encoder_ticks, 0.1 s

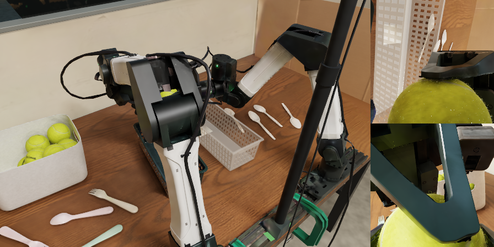R joints 21 112 54 61 -54 16, 399 40 217, 27 96 2, 93 -26 -25, 65. L joints -11 109 90 -44 56 -34, 403 40 215, 11 -85 -51, 11 -50 86, 91. Camera -193 437 655, 63 -49 -60, -61 -79 1
2286,3322,2661,2738,1433,2229,65,1923,3289,3070,1551,2684,1664,91

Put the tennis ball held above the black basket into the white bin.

2286,3322,2661,2738,1433,2229,23,1922,3281,3070,1547,2684,1664,92
